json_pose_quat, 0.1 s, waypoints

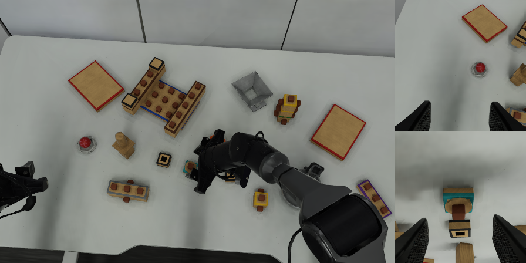R 331 17 50, 11 49 -86, -97 22 0, 57. L 222 342 255, 68 10 -73, 15 -99 1, 51. Camera 28 -14 943, 40 4 -92, 9 -100 0
{"right": {"position": [0.331, 0.017, 0.050], "rotation": [0.203, -0.601, 0.755, 0.163], "gripper": 0.057}, "left": {"position": [0.222, 0.342, 0.255], "rotation": [0.022, -0.928, -0.074, -0.366], "gripper": 0.051}}

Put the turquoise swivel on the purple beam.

{"right": {"position": [0.333, 0.021, 0.038], "rotation": [0.201, -0.599, 0.758, 0.162], "gripper": 0.058}, "left": {"rotation": [0.021, -0.929, -0.071, -0.362], "gripper": 0.052}}
